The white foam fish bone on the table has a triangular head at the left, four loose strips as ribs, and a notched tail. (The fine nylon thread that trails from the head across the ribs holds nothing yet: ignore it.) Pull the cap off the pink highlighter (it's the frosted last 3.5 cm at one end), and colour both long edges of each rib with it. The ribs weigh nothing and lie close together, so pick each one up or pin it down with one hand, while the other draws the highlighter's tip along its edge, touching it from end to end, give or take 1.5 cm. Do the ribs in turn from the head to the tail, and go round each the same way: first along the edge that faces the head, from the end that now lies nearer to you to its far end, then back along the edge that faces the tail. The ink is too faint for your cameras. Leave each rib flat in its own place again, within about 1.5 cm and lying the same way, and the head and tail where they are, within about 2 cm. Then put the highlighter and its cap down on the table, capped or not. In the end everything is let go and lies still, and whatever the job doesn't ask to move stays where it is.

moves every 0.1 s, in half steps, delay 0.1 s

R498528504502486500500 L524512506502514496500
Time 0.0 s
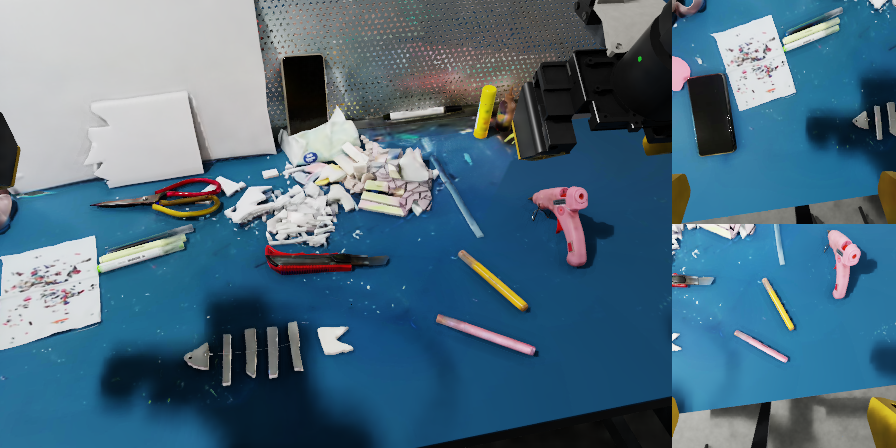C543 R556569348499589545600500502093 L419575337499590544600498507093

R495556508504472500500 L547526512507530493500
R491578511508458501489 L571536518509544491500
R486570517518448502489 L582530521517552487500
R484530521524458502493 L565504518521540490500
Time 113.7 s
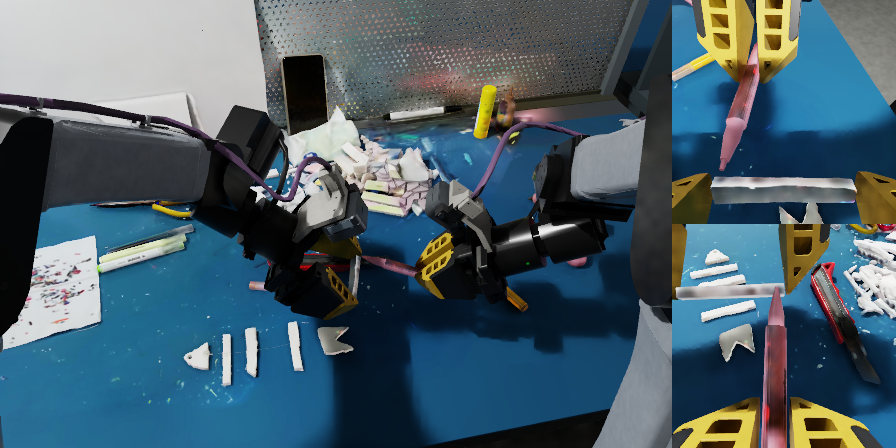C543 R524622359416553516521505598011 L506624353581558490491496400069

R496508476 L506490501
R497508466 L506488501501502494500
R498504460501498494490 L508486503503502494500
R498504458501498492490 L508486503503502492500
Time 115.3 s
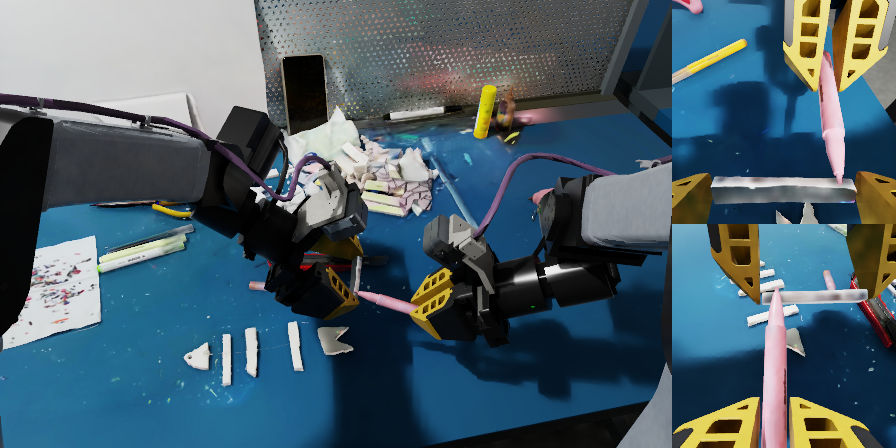C543 R522621345416551516521505598011 L507623352582556489490495401069

R554494483501498492490 L502494504
R567498488501498492490 L484494499503498514500
R565510488499496492490 L465494493503494528500
R552516477497502494490 L449496487504490543500
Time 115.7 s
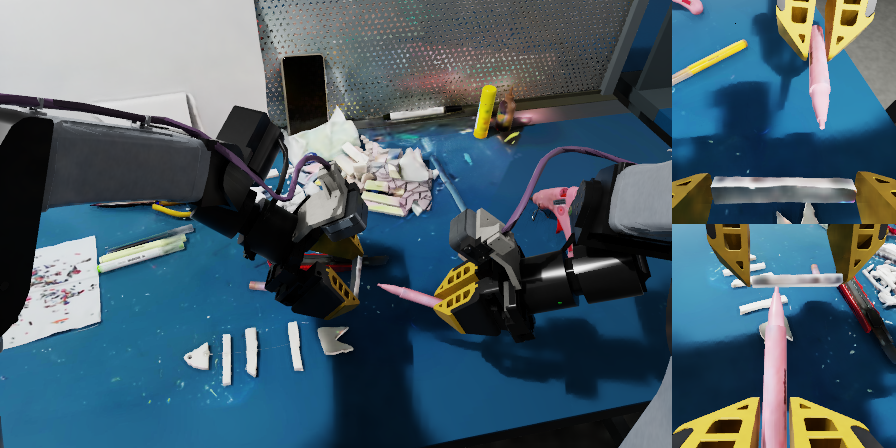C543 R531620347417552519524502597011 L506624352581558489491493401069

R545516472494510495490 L437490486505490553500
R536512477496510496490 L431496486507490557500
R528516476494508495490 L429506486507492559500
R514514475494504495490 L429520482505492561500
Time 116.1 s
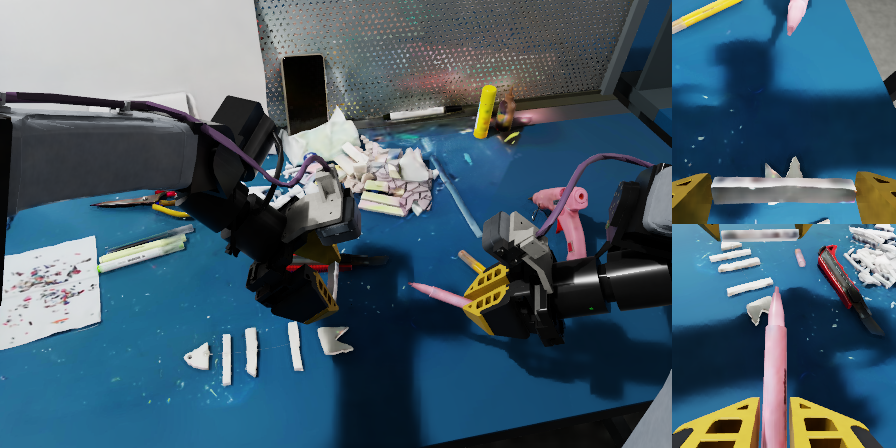C543 R538620347418552525530501595011 L498624350567574493499492400069

R504514472492500495490 L431524482504492563500
R501514472492498495490 L435528486506492563500
R500514474492498495490 L435532486506490563500
R500514474492498495490 L439536490504488563500
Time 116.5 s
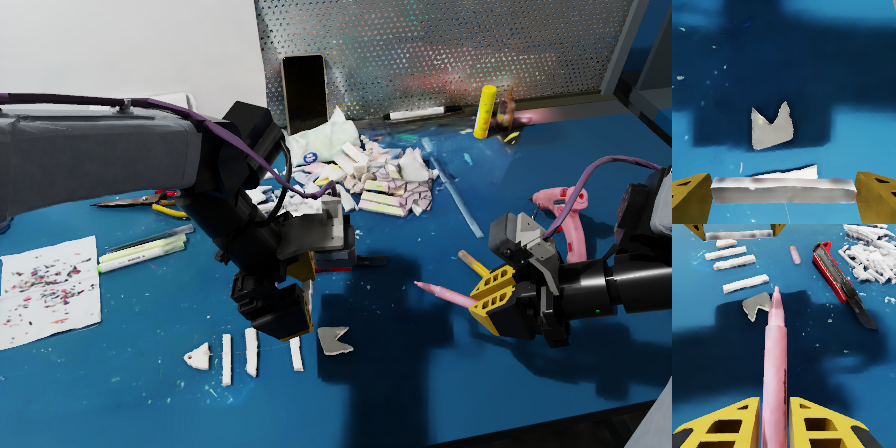C543 R538621347418552526531501595011 L490629347546589495503493400069

R500514474492498495490 L441542491504486563500
R500514474492498495490 L444550493502486564500
R500514474492498495490 L446558493500484564500
R500510478494498497490 L452554494497486554500
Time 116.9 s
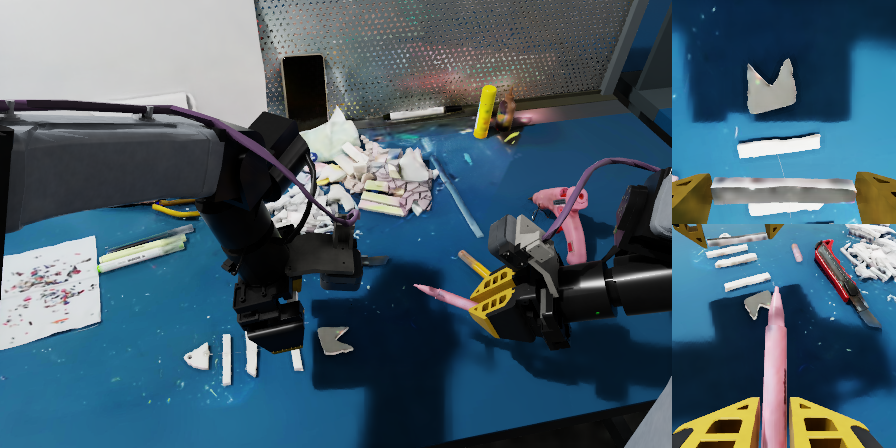C543 R538622345419553525531503595011 L486634346524597500508498400069

R499504484 L456552498496488544500
R499498492 L460544500499490536500
R499498494 L466540501499492532500
R501496494 L470540499497496530500
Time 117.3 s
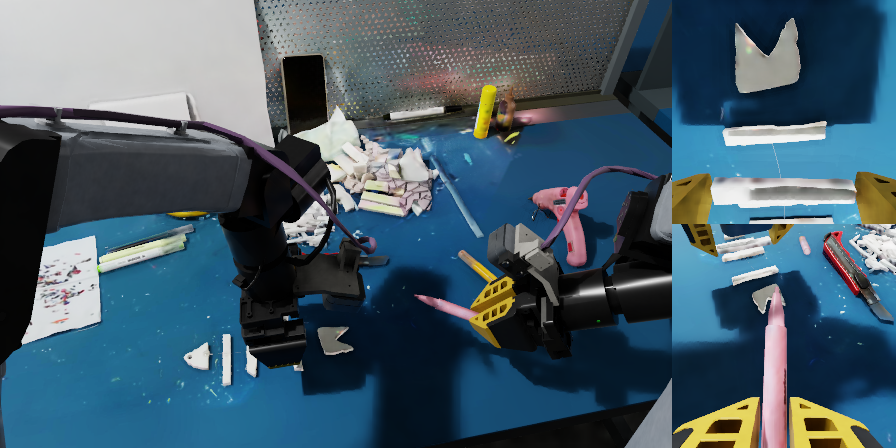C543 R538623344419554524530504595011 L483639345511599500513499401069

R498496496 L474534500498498524500
R498496496 L476532502498498520500
R498496496 L478530502500498518500
R498496496 L478534502501498516500
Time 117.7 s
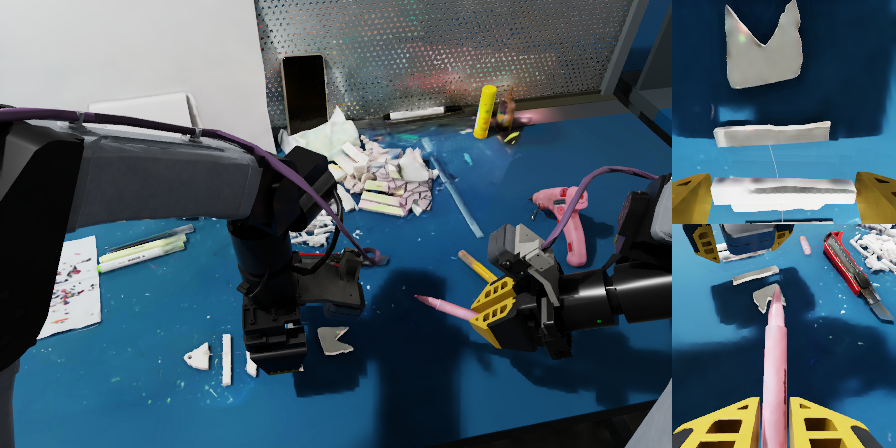C543 R538623344419554524530504595011 L482641345508600500514499401069

R498496496 L478540500499498516500
R498496496 L478538498499500516500
R498496496 L478532498499500516500
R498496496 L478526498499500516500
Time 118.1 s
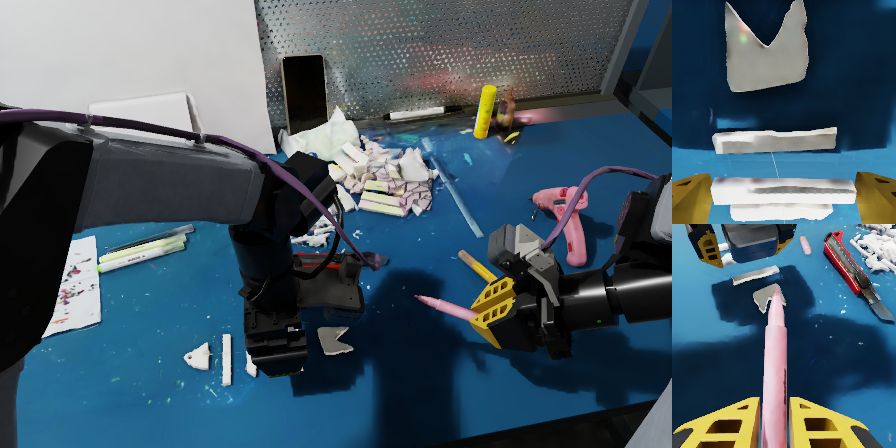C543 R538623344419554523530504595011 L482643345508600500514499401069

R500496498 L478524498499500516500
L478524498499500516500
L478524498499500516500
L478524498497500516500
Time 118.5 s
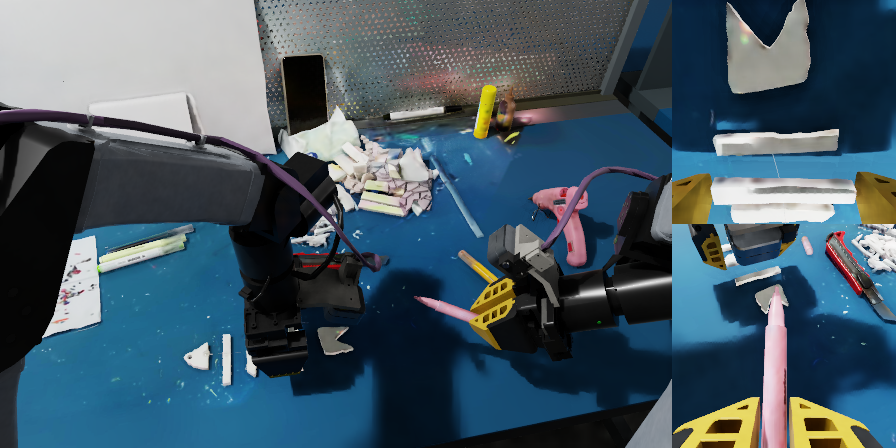C543 R538622343419553523530505595011 L482643346508600501514500401069

L476524496497500516500
L476524496497500516500
L478522496497500516500
L478522496497500516500
L478522496497500516500
L478522496497500516500
L478522496499500516500
L480518496499500514500
L484510497499500510500
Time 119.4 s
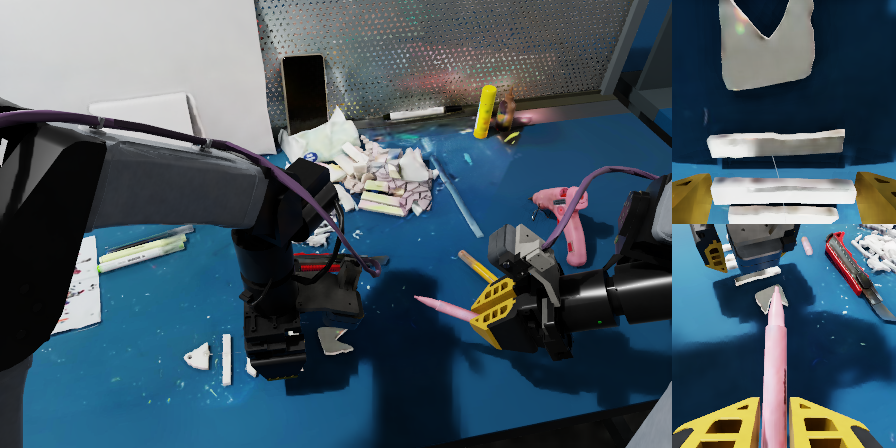C543 R538622343419554523530504595011 L481645346504600500514499401069

L488506497499500508500
L488506495497500508500
L490506495497500506500
L490506495497500506500
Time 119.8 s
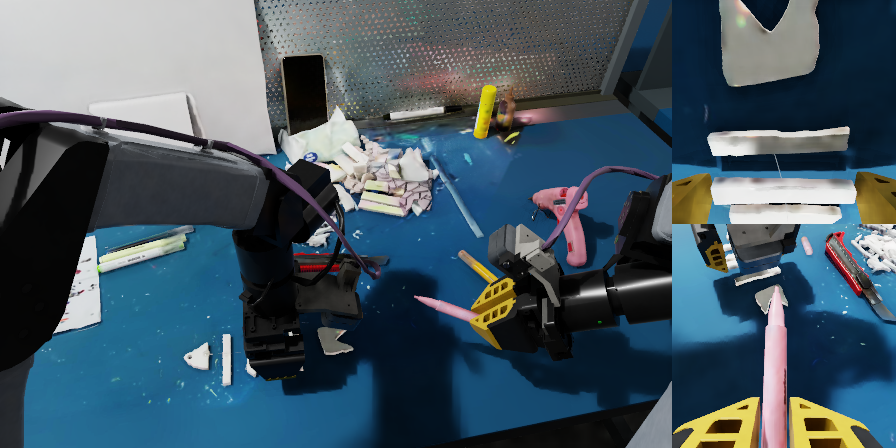C543 R538622343419554523530504595011 L481645346503600500514500401069

L490506495497500506500
L490506495497500506500
L490506495497500506500
L490506495497500506500
L490506495497500506500
L492504495
L494502495
L494500495
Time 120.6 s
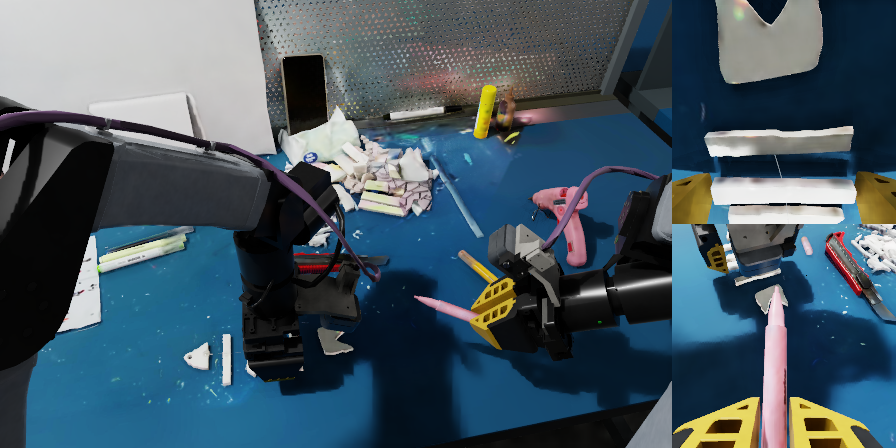C543 R538622343419554523530504595011 L480646346502600500514500401069

L495500493
L493504491496500504500
L491510489493500505500
L491510489493500505500
L491512487493500505500
L491512487493500505500
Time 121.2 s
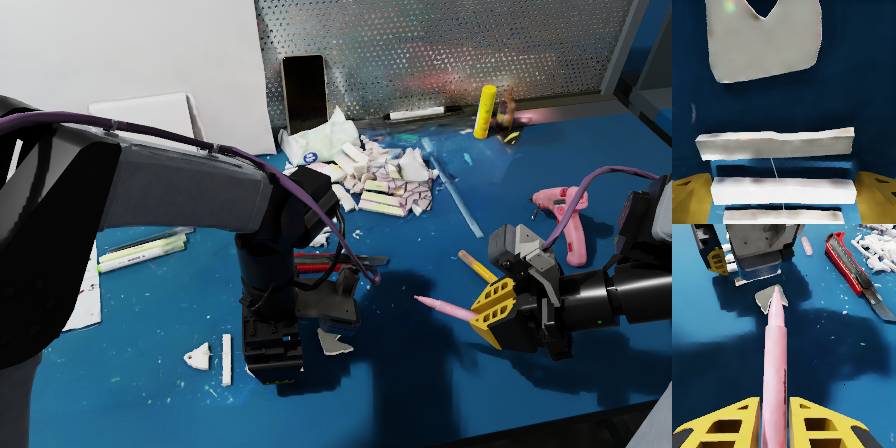C543 R538622343419554523530504595011 L479648345500600499514499401069

L491514487491500505500
L491520485491500507500
L500500500500500500500
hold
L500498500
L500496500
L500494500
L500492500
L500490500
L500488500
L500488500
L500488500
L502482502502500498514
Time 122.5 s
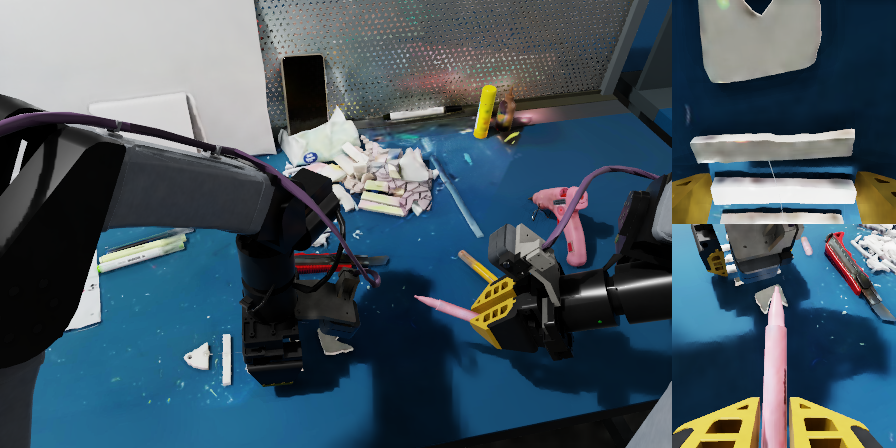C543 R538622343419554523530504595011 L479648345500600499514499401069

L504476504506500497512
L505474507509500495507
L511472511509500495500
L515468513509498493500
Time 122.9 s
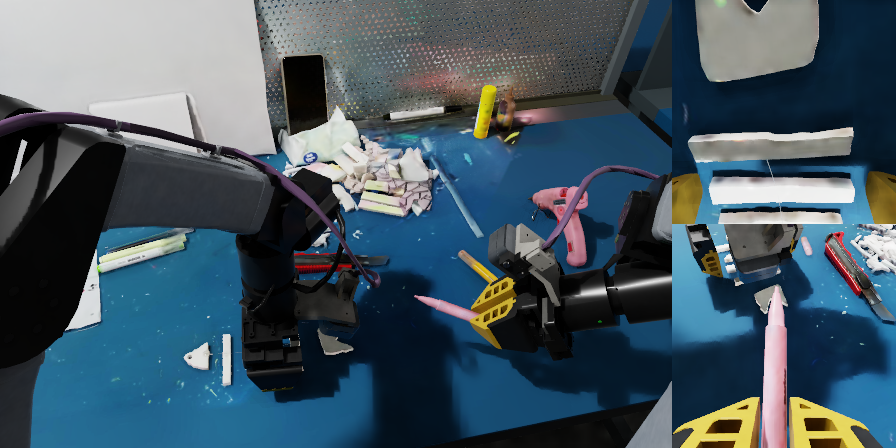C543 R538622344419554523530504595011 L479648345500600498514498401080

L517466514511498493500
L521468516509498493508
L526468518509498493508
L530468521509498493500
L530472519507498495500
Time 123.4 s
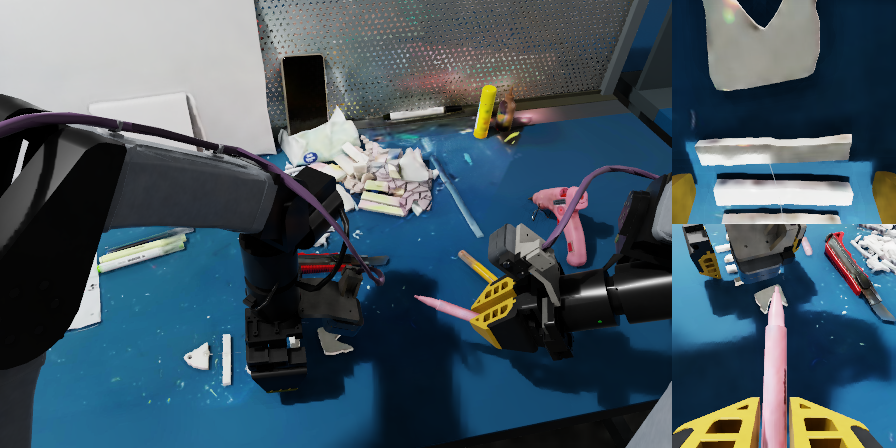C543 R538622344419554523530504595011 L481646346501600500515500401088

L527478514504498496500
L521486510
L514498505498498500500
L510508503
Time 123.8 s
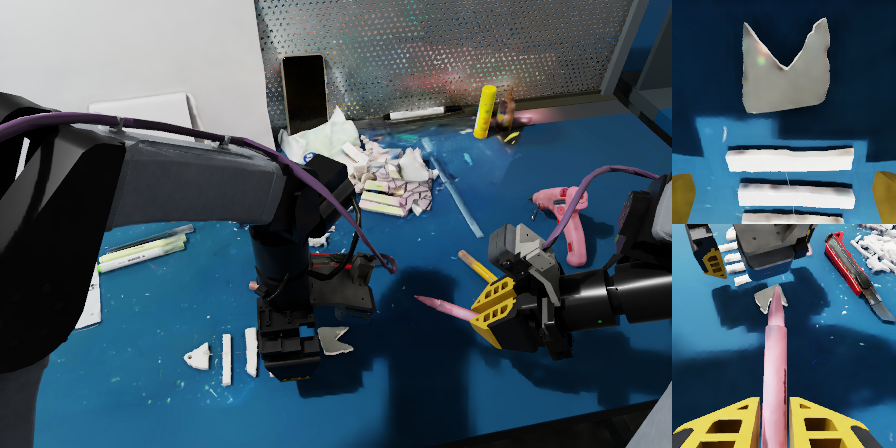C543 R538622344419554523530504595011 L484644348502600502515502401088

L510512503496498502500
L510510503496498502500
L510508503
L508508503496498500500
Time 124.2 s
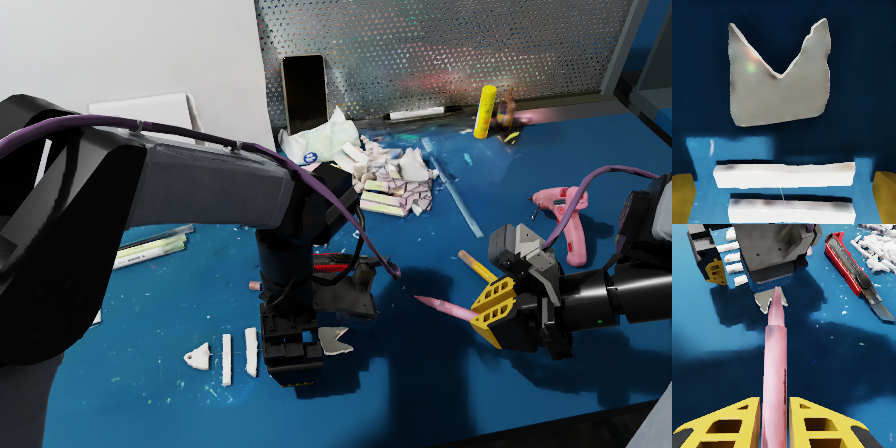C543 R538622344419554523530504595011 L484647347500600499516499401088

L506508501496498502500
L504512500
L502516498494500501500
L500522496494500501500
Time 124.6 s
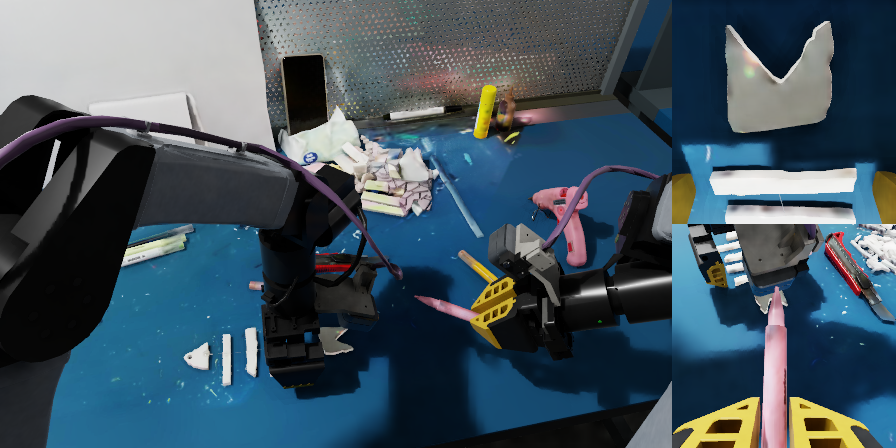C543 R538622344419554523530504595011 L485648347500600498517498401088

L501528494492500503500
L500500500500500500500
hold
L500500500
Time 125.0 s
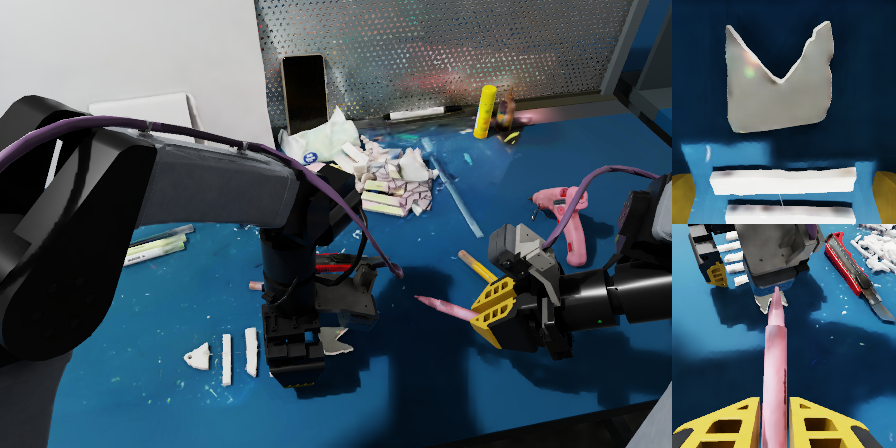C543 R538622344419554523530504595011 L485648347499600498517498401088

L500498498
L500496498
L500494498
L500492498
L500490498
L500490498
L500494498500500500495
L500498498500500500495
L500498498500500500490
L500498498500500500490
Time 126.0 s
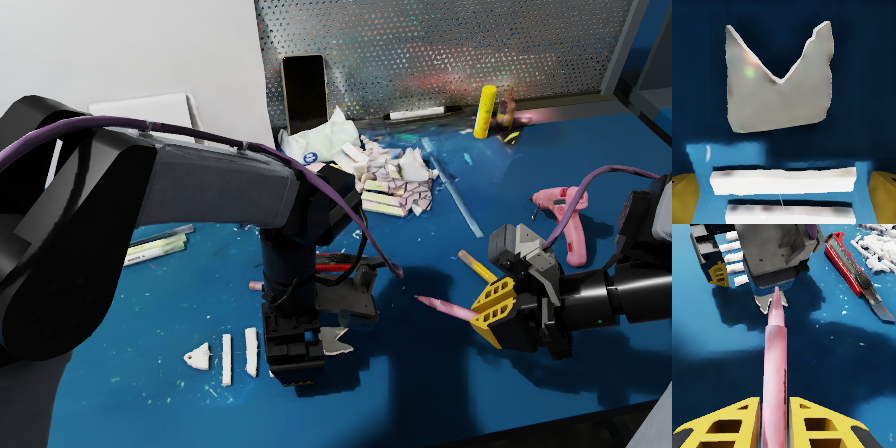C543 R538622344419554523530504595011 L485648347499600498517498401080

L500498496500500500490
L500498496500500500490
L500498498500500500492
L500498498500500500495
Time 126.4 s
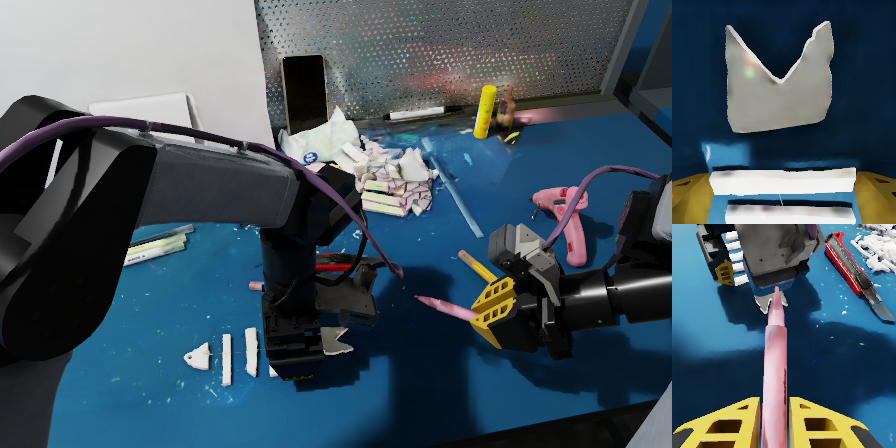C543 R538622344419554523530504595011 L485648347499600498517498401069

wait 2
L500478498501502490506
L502458498502504480500
L504438498501508466500
L512416499502512450500
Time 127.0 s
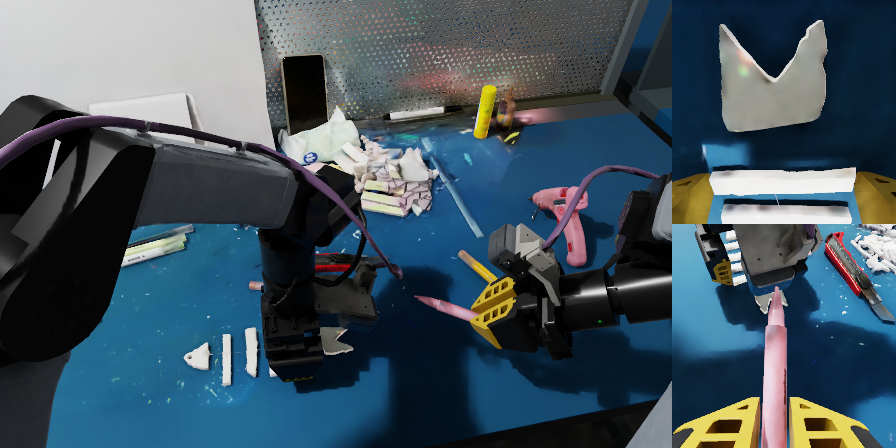C543 R538622344419554523530504595011 L484647346502600496516495401069

L517402508505514440500
L525400508508518436500
R488502501500498500490 L535406507508520434500
R476504504500494500490 L540408506508522434500
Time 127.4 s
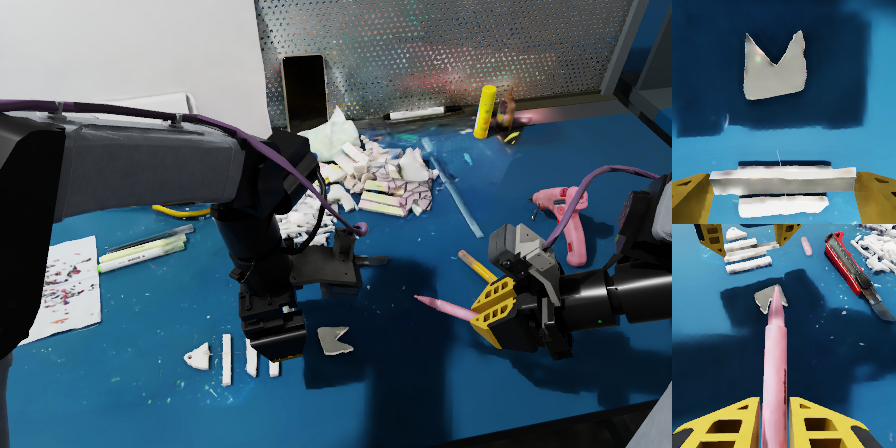C543 R538622344419554523530504595011 L485636347526596495513492401069

R459506506500490500490 L547408508510522433500
R447508509500486498490 L551406513512522431500
R451508512500488500490 L563408518514522429500
R459508512500490500490 L570408522515520427500
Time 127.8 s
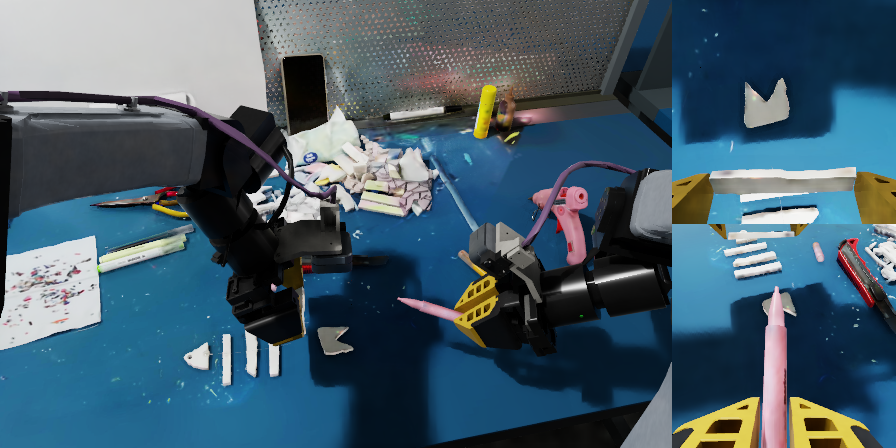C543 R532623344418554517523504597011 L490629347549587491505487401069

R477508510 L558420521517516443500
R485506509 L558432525517514445500
R493506509 L558442529519514447500
R493506507 L557450531519514447500
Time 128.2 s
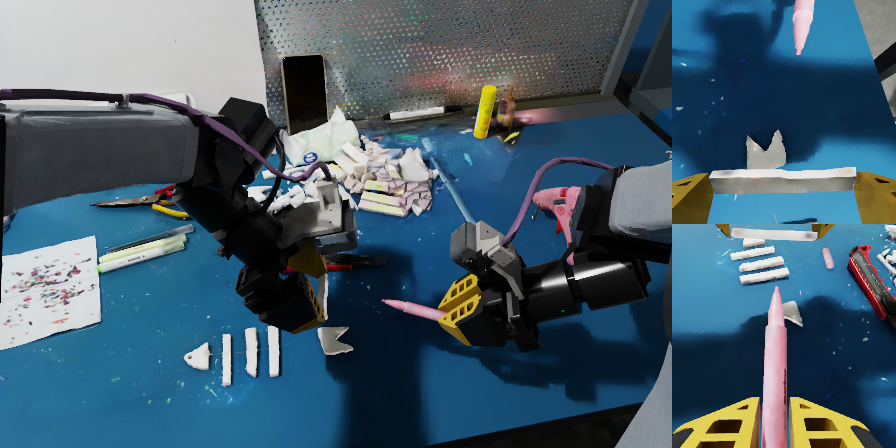C543 R529623344418555515521504598011 L498623348566575489498488401069

R493506507 L544460528516510457500
R493506507 L536476523511510465500
R493506507 L532488519509508471500
R493506507 L531494517506508472500
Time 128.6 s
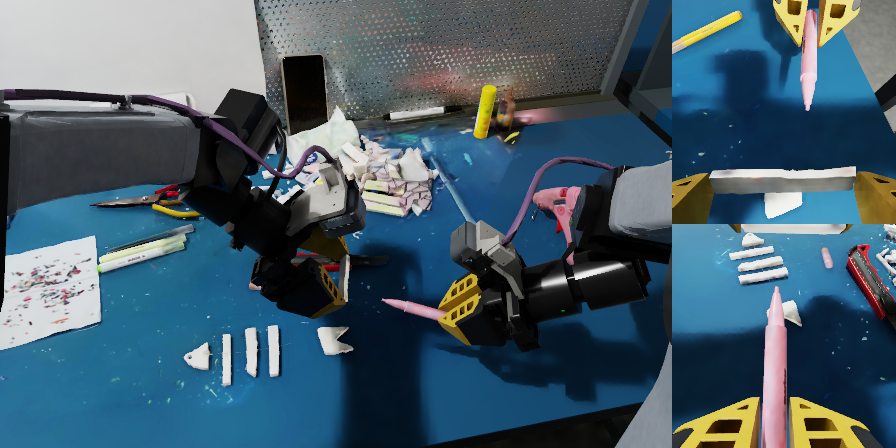C543 R529623344418555515521504598011 L503621350575566490494492401069

R493506507 L529492515506508472500
R493506505 L529492513506506472500
R496504504 L529492513504506474500
R498504502 L527492512504506476500
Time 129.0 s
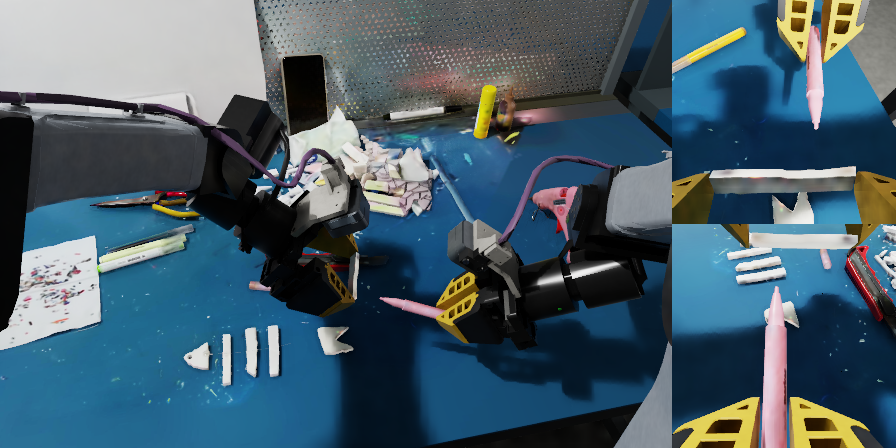C543 R529623345418555516521503598011 L506621352579561490492494401069

R498504500 L521490512504504480500
R498504500 L517486508504504482500
R498504500 L514484505503504484500
R498504498 L512486503503504484500
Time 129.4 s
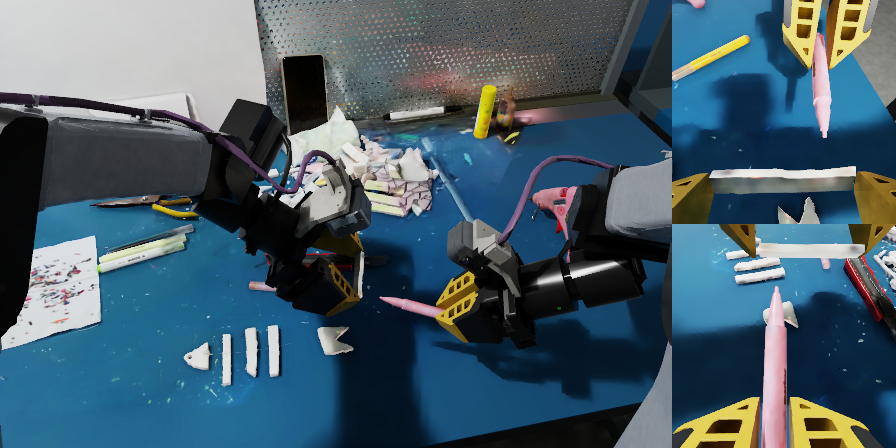C543 R529623345418555516521503598011 L507622353580558490492495401069

R498504498 L512488503503504486500
R498504498 L510488503503504486500
R498504498 L510488503503504486500
R498504498 L510488503503504486500
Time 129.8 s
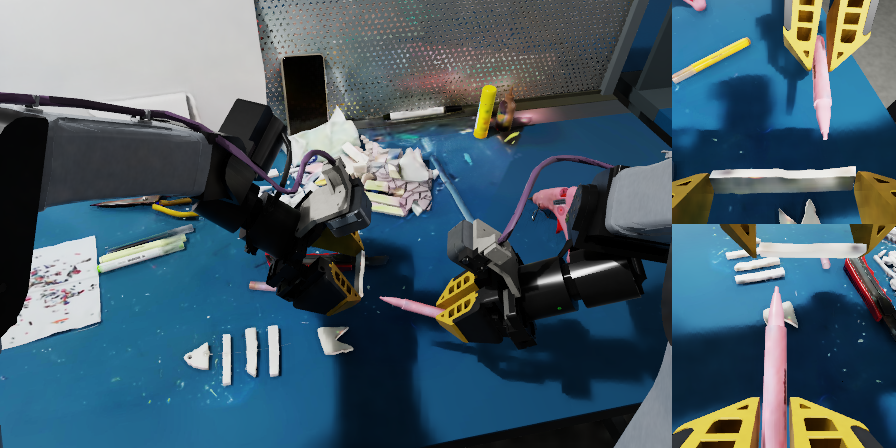C543 R529623345418555516521503598011 L507622353581558490491495400069

R498504498 L510488503503504488500
R498504498 L510490503503504488500
L510490503503504488500
L510488503503504488500
L510490503503504488500
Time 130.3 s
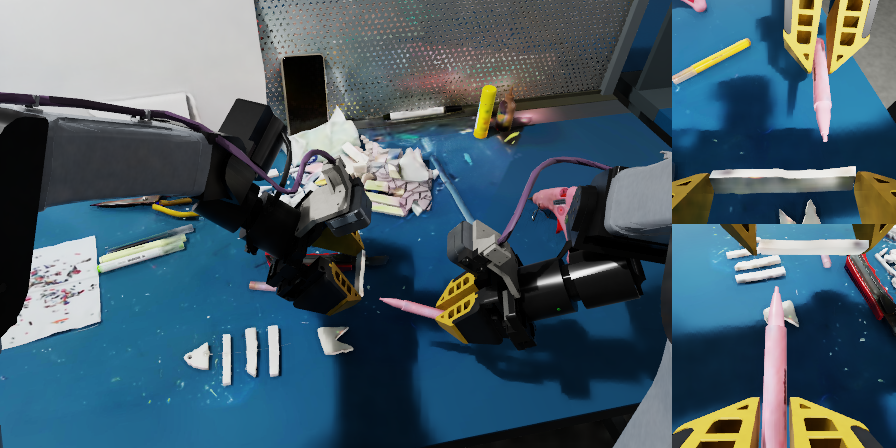C543 R529623345418555516521504598011 L507622353581558490491495400069

L510490503503504488500
L510490503503504488500
L510488503503504488500
L510490503503504488500
L508492501503504490500
L508492501503504490500
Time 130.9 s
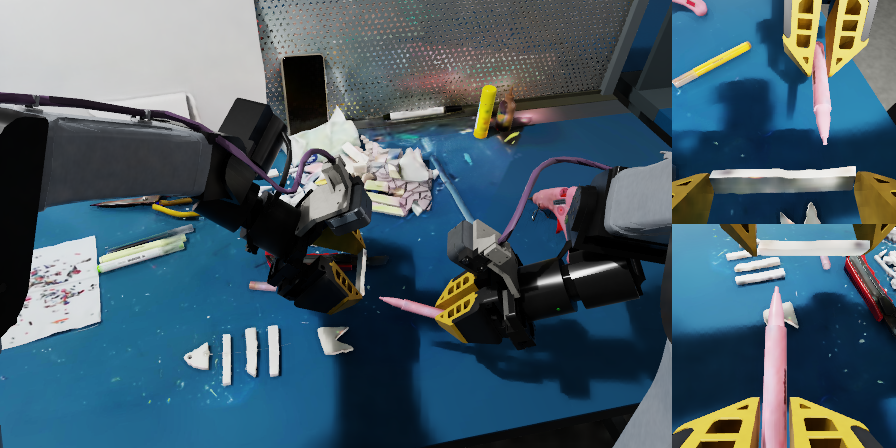C543 R529623346417554516521504598011 L508621353582557490491496401069

L506494501501504490500
L506494501501504490500
L506494501503504492500
L506494503503502492500
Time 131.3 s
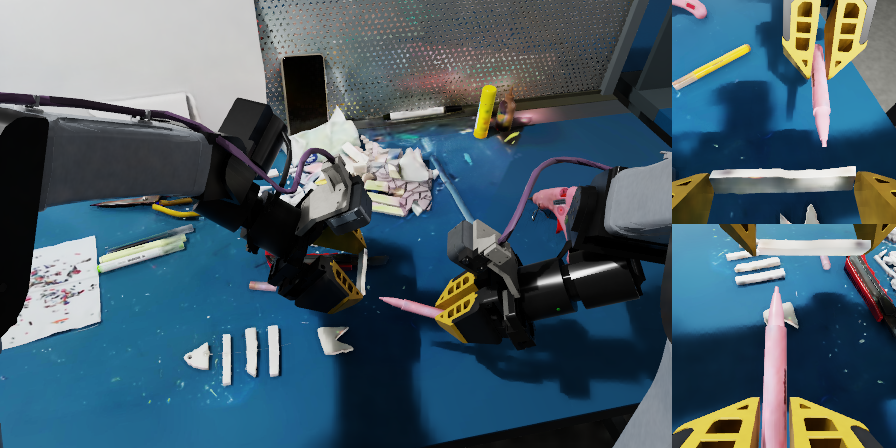C543 R529623345417554516521504598011 L508621353582556490491495401069

L506494503503502492500
L506494503503502492500
L504496502503502492500
L504496500501502492500
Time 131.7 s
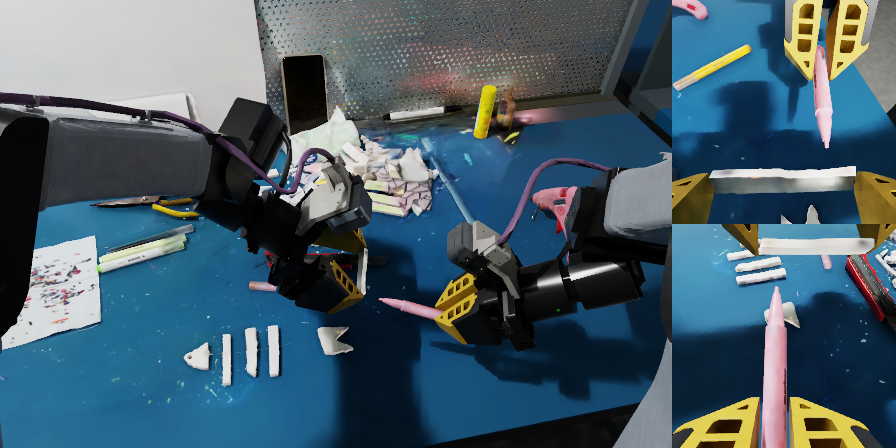C543 R529624345417554515521504598011 L508621353582556490490496401069

L504494500501502494500
L504494502501502494500
L504494502
R484514497 L502498500500500498500
R470526493 L498500498
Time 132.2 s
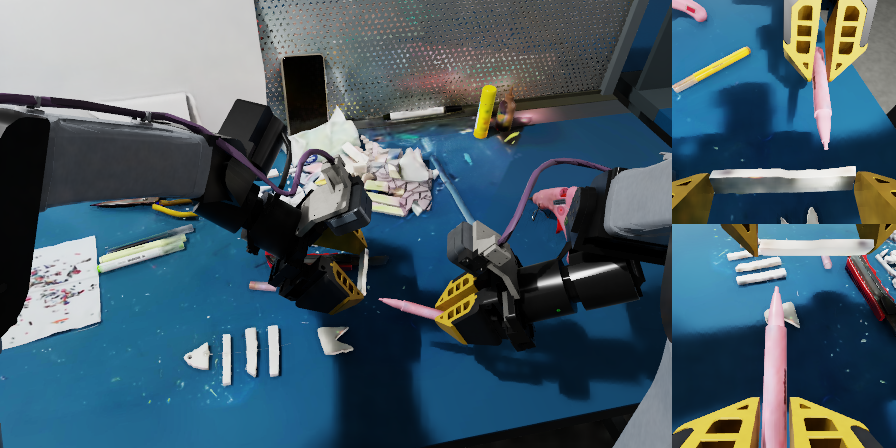C543 R528624345417554515521504598011 L508621353583555490490496401069

R458516496
R459494510
R478468522508506499490 L500496500
R496450522510506499490 L502494502
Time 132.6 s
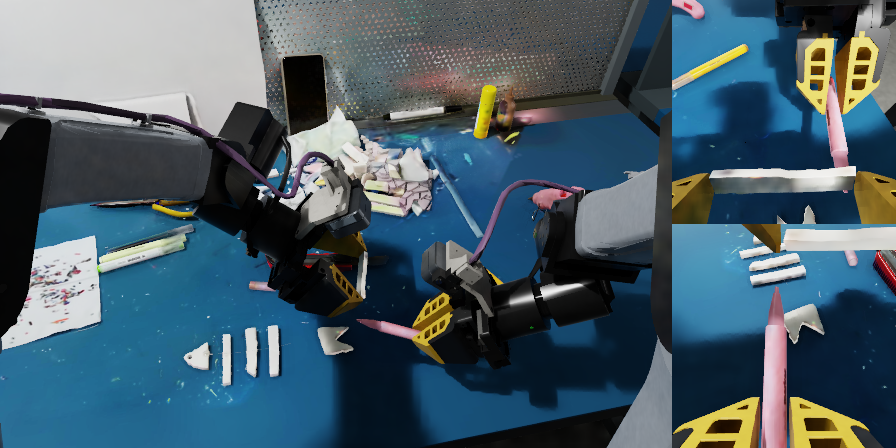C543 R521628343417555511518508598011 L508622353582556489490495401069

R506448519508506499490 L502494502
R509448515508504499490 L502492502
R509454515506504499490 L502492502
R507460513504504500490 L502492502
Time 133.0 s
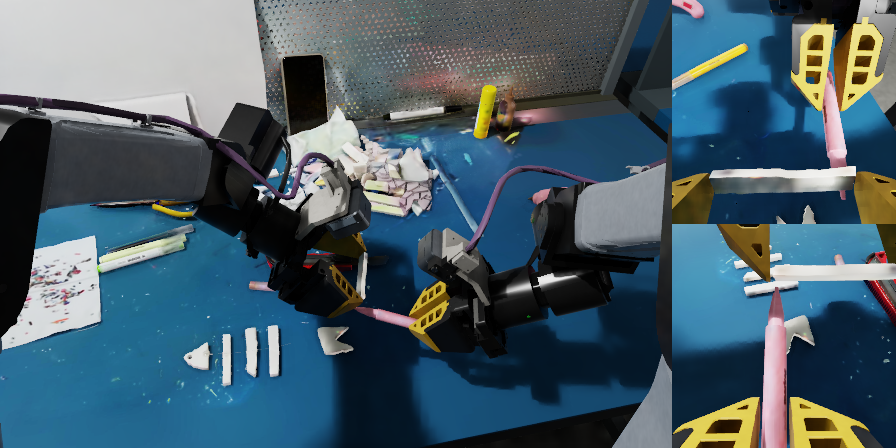C543 R521624344417555513519506598011 L508622352582556489490495401069

R506468519 L502492502
R508472525 L502492502
R507474535 L502494502
R509478539 L500494502
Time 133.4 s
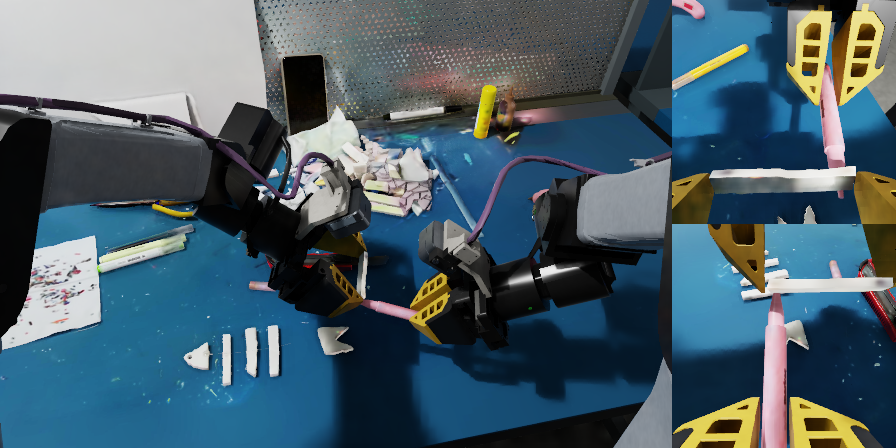C543 R522623345417555514519504598011 L508622353583555490490496401069

R508480543 L498496500
R508482543
R506482541
R506482541
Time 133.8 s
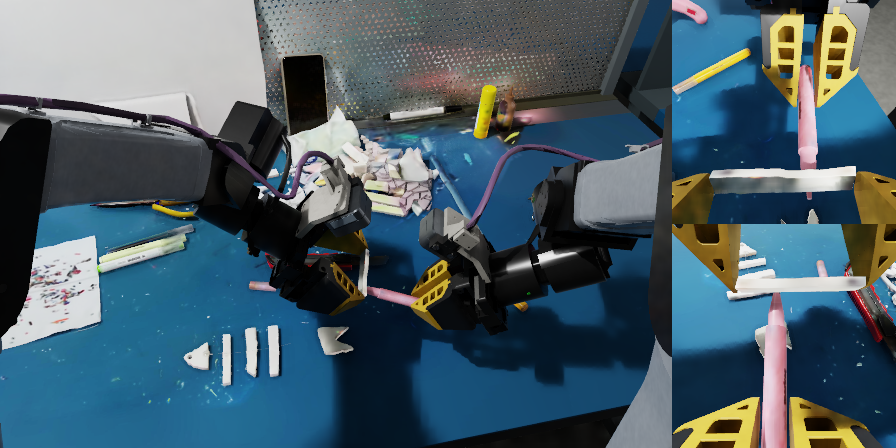C543 R522623350418555514520504598011 L508621353583554490490496401069

R506482543
R506480543
R506480543
R506480543
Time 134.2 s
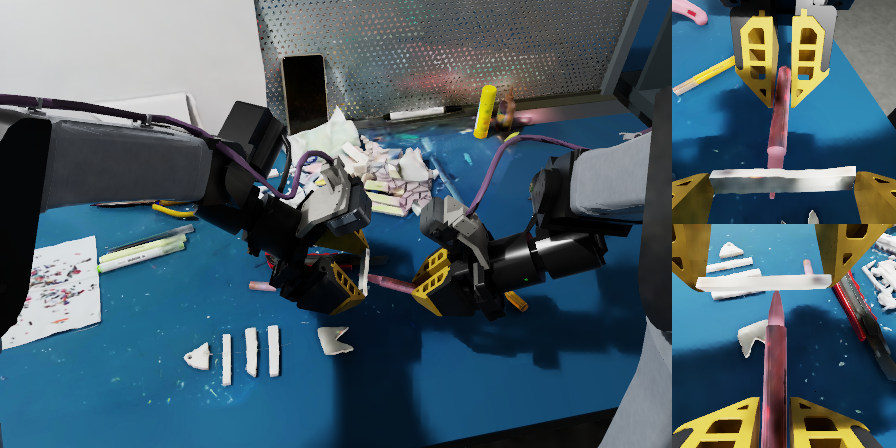C543 R523623355418555515520504598011 L508621353583554490490496401069

R504480541
R504480541
R501482530
R500484522
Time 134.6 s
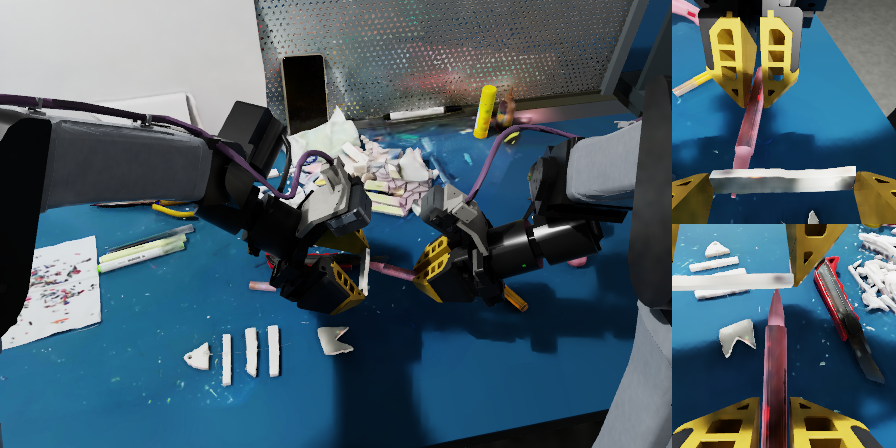C543 R524623360418555515520504598011 L508621353584554489490496401069

R520500504
R541516494
R555514487
R564506480
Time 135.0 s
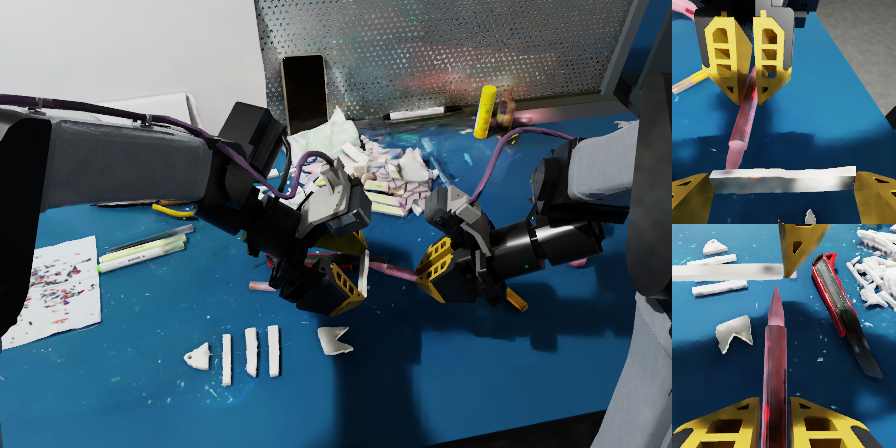C543 R528626359417554515522505597011 L508621353583555489490495401069

R552468481
R540436483504496498490
R514424495504494498490 L502496502
R494426497 L502496500
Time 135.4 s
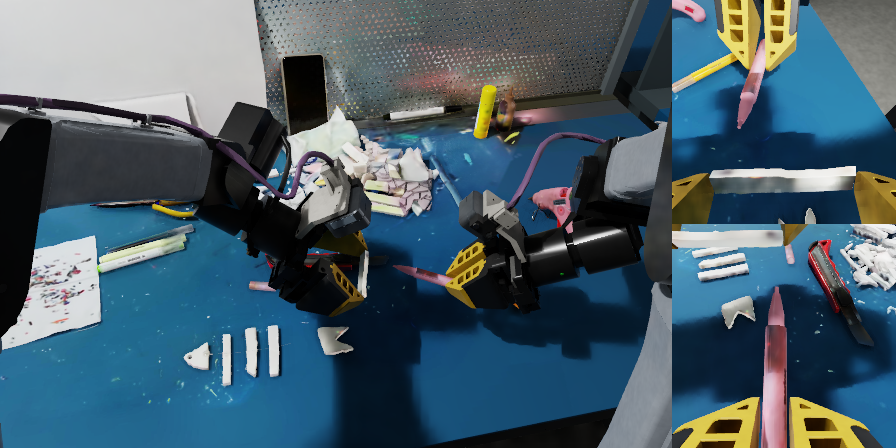C543 R534622358417553516522505597011 L508621353583555489490495401069

R472440497 L502496500
R458448500
R455468504
R465486507
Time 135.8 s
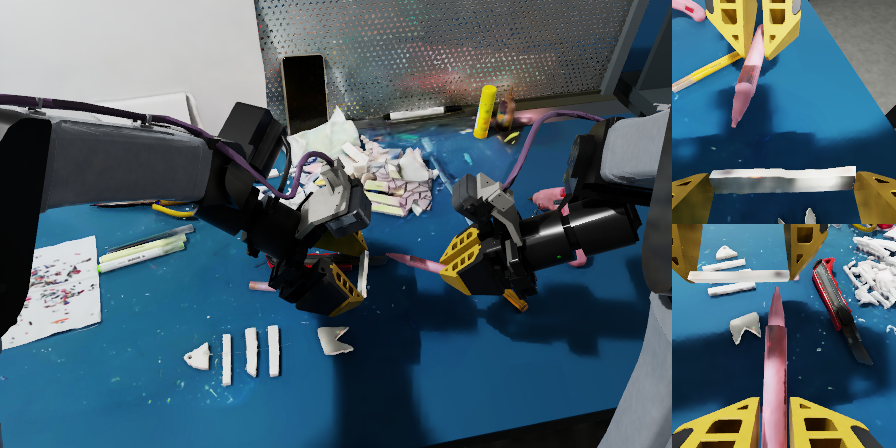C543 R529617358417554513519505598011 L508621353583555489490495401069

R481506506504506498490
R489514507504506498490
R495510512508504497490 L500494502
R497510512509502495490 L504490502
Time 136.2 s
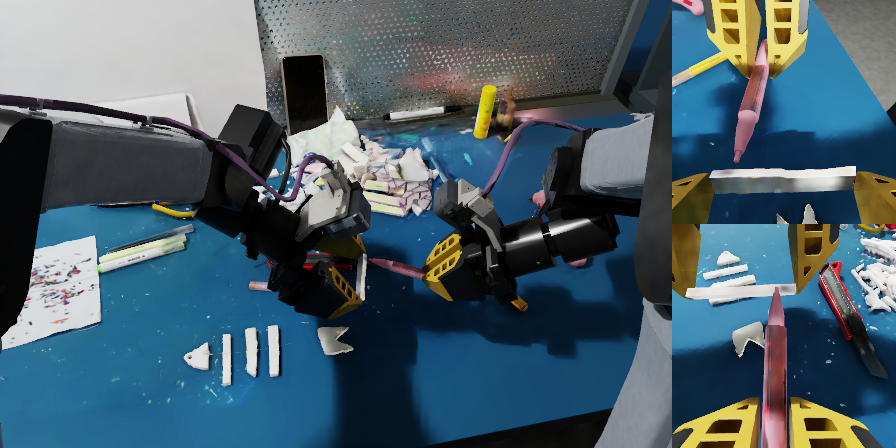C543 R526621357416552513520508598011 L507623353582557490491495401069

R499508510509502493490 L506486501
R501506506505502492490 L506486501
R502502496505502492490 L506484501501502494500
R503500488503500490490 L508484501501502494500
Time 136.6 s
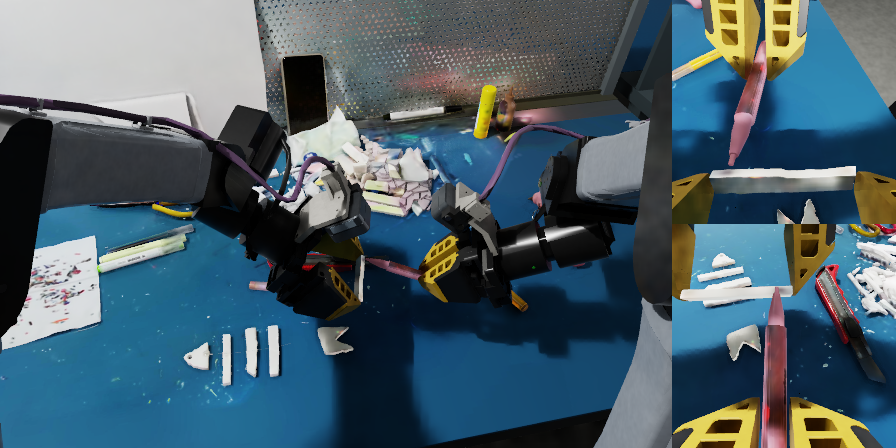C543 R525621358415551515521506598011 L507623353581558490492495400069

R504498478503500490490 L508482501501504494500
R504496474503500488490 L508482503503502492500
R503496470505500488490 L510480505505502492500
R505494470505500488490 L509480507505502490500
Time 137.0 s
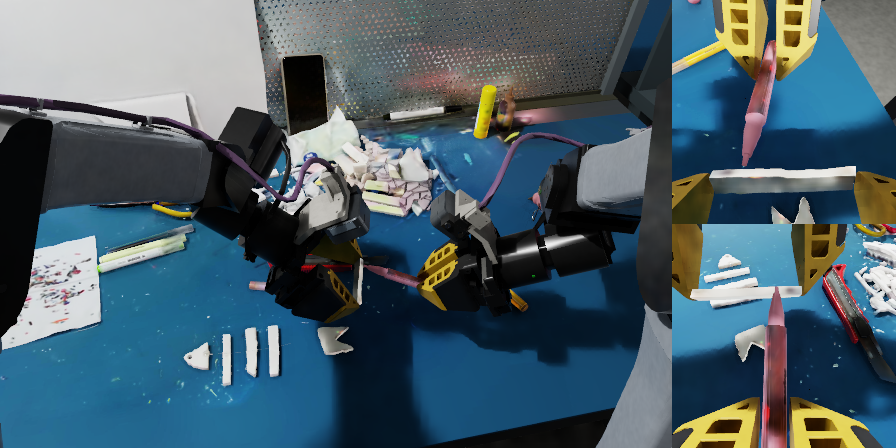C543 R524622354415551515521507598011 L506624352580558489492493401069

R506494472505500488490 L509480507505504490500
R506494474505500488490 L509478507505504490500
R506496472505500488490 L511478507507504491500
R507496470505500490490 L511480507507504491500
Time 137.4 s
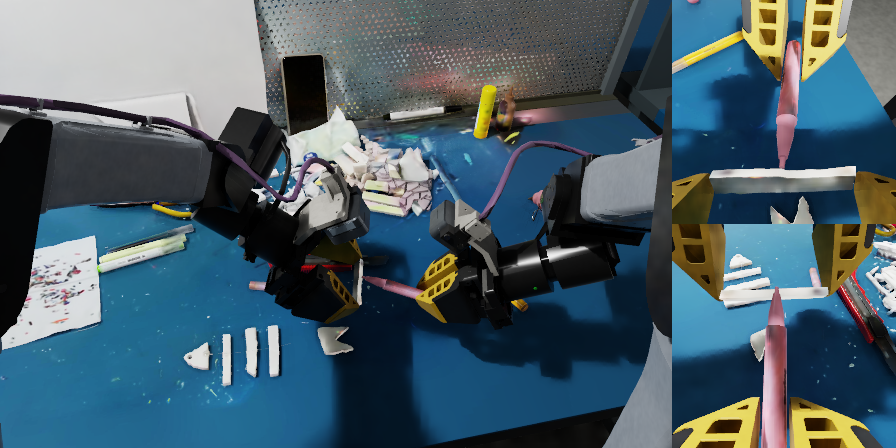C543 R524621350415551514521507598011 L506624352580558489492492401069

R509496471505500490490 L511480507507504491500
R509496471507500489490 L511480509507502491500
R509496471507500489490 L511478509507502491500
R509496469507500489490 L511478509507502491500
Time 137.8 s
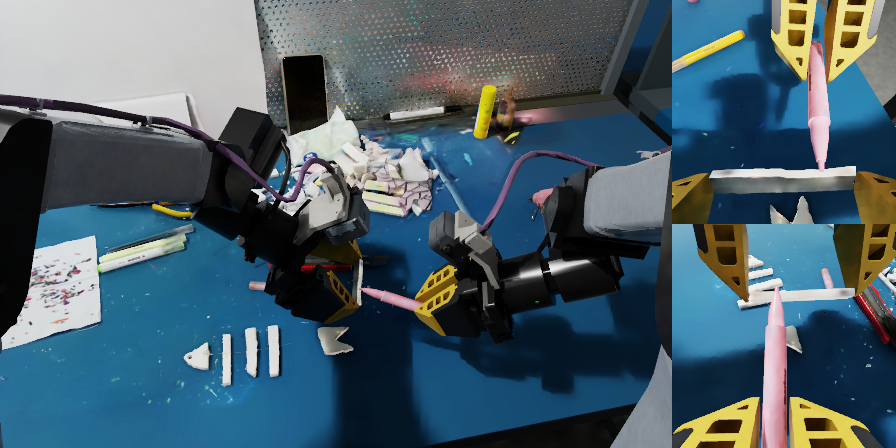C543 R523621345415551514521507598011 L506624352580558489492493401069

R512496479505500488490 L511478507505502490500
R513494489505498490490 L511478507505502490500
R535488493505498490490 L509480507505502490500
R559482495503500490490 L509480509507502491500
